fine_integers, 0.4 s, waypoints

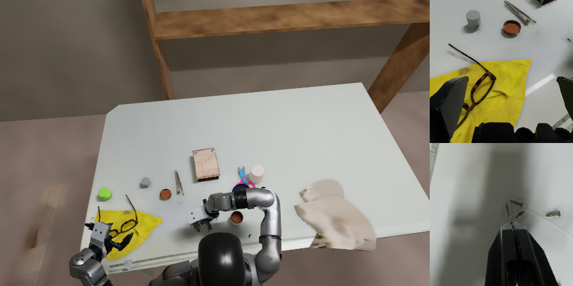R 203 69 31, -13 38 -92, 94 34 0, 0. L 163 344 152, 71 -41 -57, -48 -88 4, 81. Camera -106 13 1050, 56 -2 -83, -7 -100 -2
20317,6855,3083,-16038,-22802,-3387,0,16268,34394,15173,25013,-6100,12821,8140

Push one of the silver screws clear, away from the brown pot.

20402,6768,1880,-16039,-22762,-3507,0,16272,34382,15186,25012,-6115,12821,8140
